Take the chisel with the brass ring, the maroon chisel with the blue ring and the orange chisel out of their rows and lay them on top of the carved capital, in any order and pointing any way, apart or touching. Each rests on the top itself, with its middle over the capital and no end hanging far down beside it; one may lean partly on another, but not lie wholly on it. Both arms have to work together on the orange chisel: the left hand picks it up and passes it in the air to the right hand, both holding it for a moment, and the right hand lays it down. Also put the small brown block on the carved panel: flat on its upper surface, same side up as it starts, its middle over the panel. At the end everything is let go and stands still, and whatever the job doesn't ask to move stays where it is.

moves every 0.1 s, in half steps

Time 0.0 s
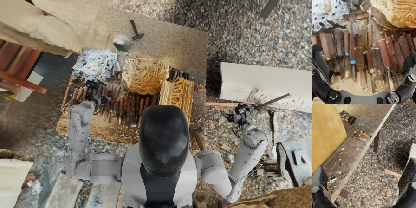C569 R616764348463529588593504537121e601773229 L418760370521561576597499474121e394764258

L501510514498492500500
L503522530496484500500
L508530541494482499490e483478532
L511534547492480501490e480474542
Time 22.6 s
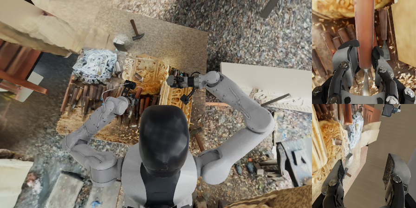C569 R520736373407535511464407497068e613685300 L473769364536579549590484460020e392749289

L588426503508526485490e517470554
L584424507509524487490
L588426505507526487490
L590426503507526487490
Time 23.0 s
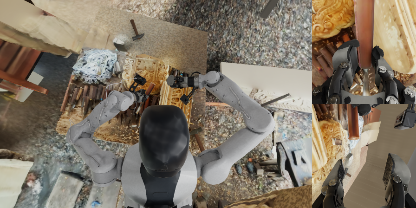C569 R520736373407535511464407497068e613685300 L490754364552573545579478443020e398745300

L580438502507522489490e529470549
L573448497505520490490e522464542
L556462500504512496490
L548470499502506498490
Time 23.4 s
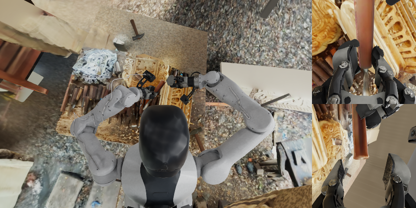C569 R520736373407535511464407497068e613685300 L503744364561568540571475434020e403740308

L530484499
L526488499e504472517
L526490499e502468516
L522488500
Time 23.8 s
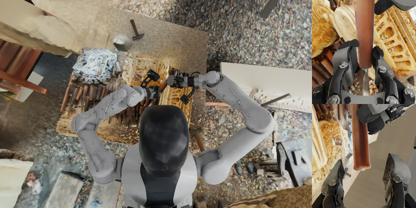C569 R520736373407535511464407497068e613685300 L508741363561568540571475434020e406736311

L520492500
L518494498
L516496500e501482508
L514496499e499478508
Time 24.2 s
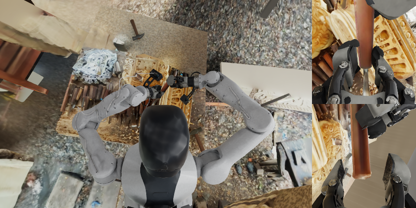C569 R520736373407535511464407497068e613685300 L512740363562568539570475434020e408734314

L510496501
L510496501
L514496499
L510496499
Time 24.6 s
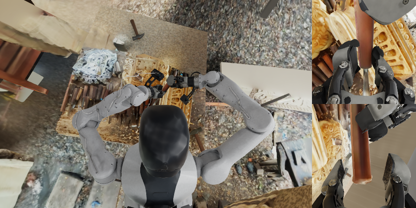C569 R520736373407535511464407497068e613685300 L514739363561568540571475434020e408732315

L504498500e496488502
Le494490499
hold
hold
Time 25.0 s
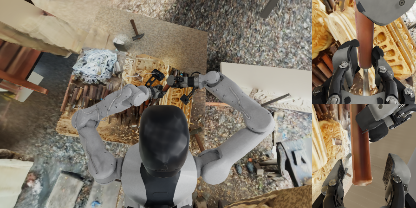C569 R520736373407535511464407497068e613685300 L514739363562568540570475433020e408730315

hold
R500502498500500500487
R500504498500500500487
R500504498500500500483
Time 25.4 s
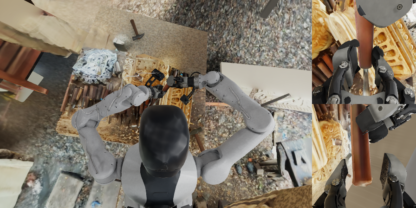C569 R520736373407535511464407496055e613685300 L514739363561568540571475434020e408730315

R502504500500502500489
R502504500500502500460
R502502500500500500460
R502500500500500500464
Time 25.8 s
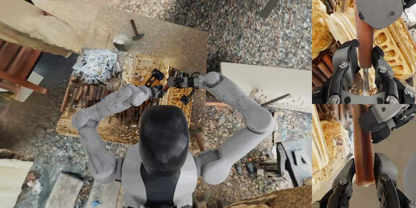C569 R520737373407536511464407497030e613685300 L514739363561568540571475434020e408730315

R500498500500500502470
R500498500500500502470
R500498500500500500470
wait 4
L500502500500500500525
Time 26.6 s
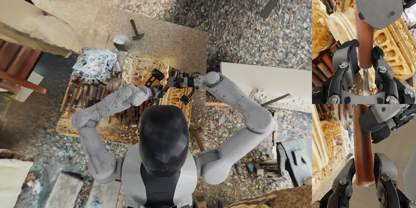C569 R520737373407535511464407497030e613685300 L514739363561568540571475434022e408730315

L500502500500500500525
L500502498500500500521
L500502498500500500505
hold
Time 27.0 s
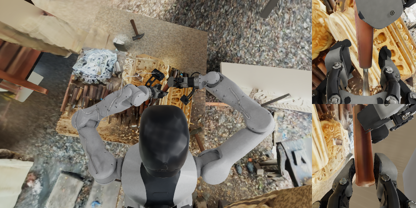C569 R520737373407535511464407496030e613685300 L514739363562568540571475434044e408730315

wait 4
L486488495
L473476489
L459474490500498500500
L449480491500496502500
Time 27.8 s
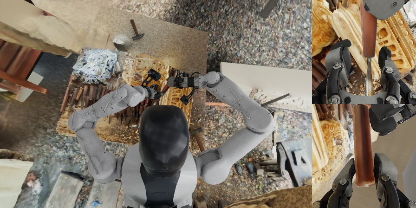C569 R520737373407535511464407496030e613685300 L508736361561569540571475435044e404729312

R506502501492506499490 L446500495500494504500
R512504501486512499490 L446514499500492504500e457486469
R520506502478518498490 L446524500498490504500e457486467
R524508502474522495490 L443524504497490506500
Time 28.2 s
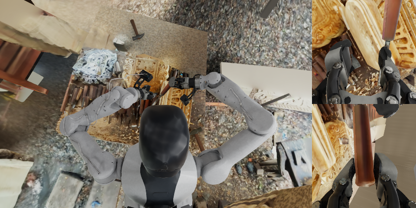C569 R523738373409539516463408512030e615684298 L497739361556571543576477439044e395727306

R524506502474522495490 L448526501497490506500
R524506502472522495490 L450528501497490506500
R524508502472524495490 L452530501497490506500
R524506502474524495490 L449530503497490506500
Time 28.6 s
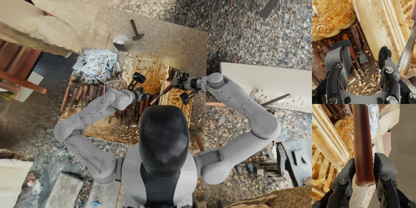C569 R528740374414546522464414537030e616682294 L486745361550574546581479446044e390727300

R524506502474522495490 L451532503498492504500
R524508502474522495490 L453534503498492504500
R524510502472522495490 L454536501497490506500
R522510502472522495490 L456536502497490506500
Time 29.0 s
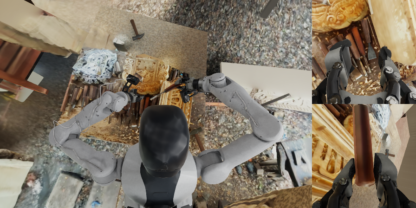C569 R532742374419553526470426560030e617680291 L477752362544576548585481451044e385727293

R522510504474522495490 L456540500497490506500
R522512502474522495490 L454540499497492506500
R522514502472522495490 L454540499497492506500
R520514502472522495490 L456540502497490506500
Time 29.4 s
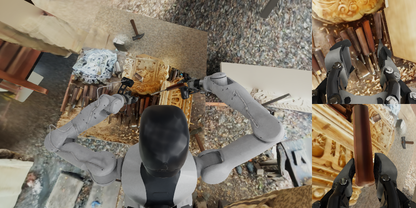C569 R537744374425561527480441578030e616678290 L467759363538578550589484458044e381727287

R522514504473524493490 L456540500497490506500
R522514504473522493490 L456540500495490506500
R522516504475522493490 L454540501495492506500
R522518504475524493490 L453540503498492504500
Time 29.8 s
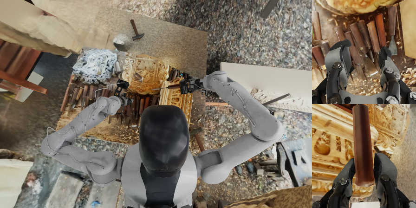C569 R540747374432569525492459591030e612674291 L458767363531580551592487464044e379726281

R522518502473522493490 L454540501497490506500
R522516504472522495490 L454542499495490506500
R522518504473522493490 L454540501497490506500
R522522502473522493490 L452540501497490506500
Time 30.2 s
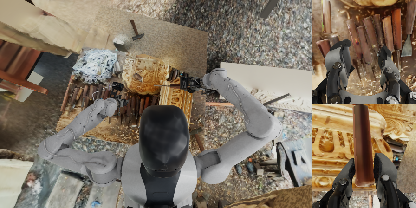C569 R544750374438575521507479598030e606670293 L449775364525582552595490471044e377725277

R522520504473522493490 L454540499495490506500
R524522504473524493490 L454540501495490506500
R520522504477520494490 L454540501498490504500
R518522502479516494490 L454540501498490504500
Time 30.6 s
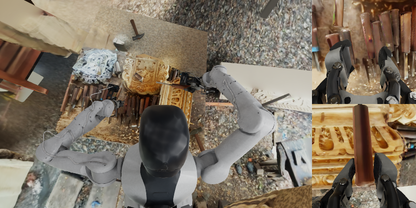C569 R547754375443581515522497598030e599668297 L440783364518584552597493478044e376725273

R512526501488510495490 L454542499495492506500
R510532503e517520510 L454540501495492506500
R506526499e525522507 L454540501497490506500
R500514498 L454540501497490506500
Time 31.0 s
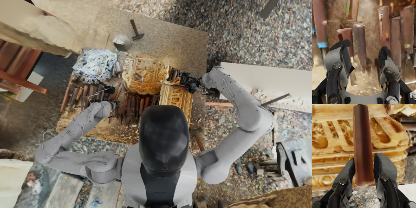C569 R548759375445582514525500597030e599669298 L431790365512585551599496484044e375724271

R498506500 L454542499495490506500
L452540501497490506500
R500502500500500500520 L458534500498492504500
R502500500500500500520e514510499 L464530498498492504500
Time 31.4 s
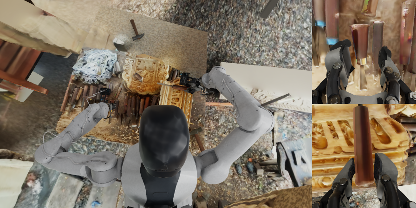C569 R548759375445582514525500597038e600670299 L422797365505586550600499491044e375725270

R502500500500500500518e514510499 L480518500
R500502500500500500505 L494508499
R508488499
R515474495
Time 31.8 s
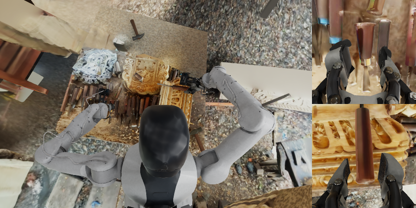C569 R549757375444582514524500597049e602670298 L420799365504586550600500492044e375725270

R529454495
R541444494502502502500
R532460499e531502473
R539466496502508504500e542512466
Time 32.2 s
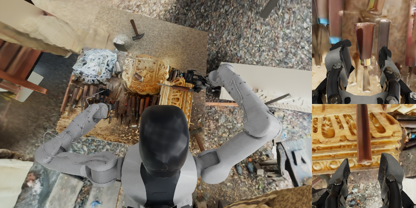C569 R555749373444581515526500597049e606669292 L420799365504586550600500492044e375725270

R547458489503510508500
R549458489505510509500
R551460489503510508500
R554460485503510508500
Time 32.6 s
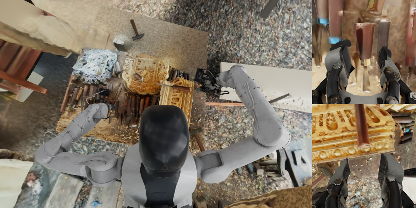C569 R565740371440577521532500595049e613671283 L420799365504586550600500492044e375725270

R553462489503510508500e549528455
R531478493502506504500e541532474
R522480496503504506500
R525478494503504506500
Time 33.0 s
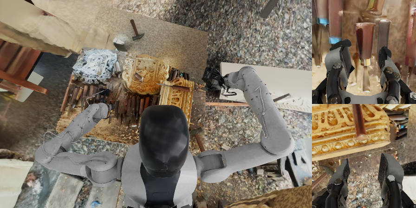C569 R571736369437574525537500593049e620675277 L420799365504586550600500492044e375725270

R529480495502504504500
R522482496502504504500
R516484498
R512490497
